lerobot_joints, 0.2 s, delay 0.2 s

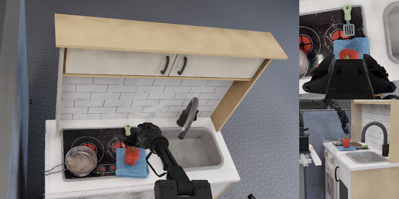R joints -4 -9 41 1 38 2, 276 -17 112, 34 -4 -94, -11 -99 0, 50. Camera -208 241 896, 62 -31 -72, -18 -95 25
{"j1.pos": -3.9, "j2.pos": -9.1, "j3.pos": 40.6, "j4.pos": 0.9, "j5.pos": 38.2, "j6.pos": 2.0, "grip.pos": 97}

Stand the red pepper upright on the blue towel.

{"j1.pos": -4.1, "j2.pos": -9.9, "j3.pos": 40.9, "j4.pos": 0.8, "j5.pos": 37.8, "j6.pos": 2.1, "grip.pos": 100}
